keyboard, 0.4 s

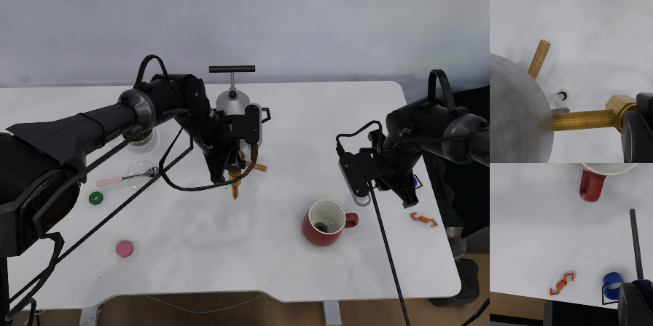R 265 634 316, 13 99 9, -28 -5 96, 11. L -16 641 358, 35 93 -1, 0 -1 -100, 10. Camera 850, 1 87 49, 100 -1 0

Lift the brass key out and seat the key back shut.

R> x11 L> x10
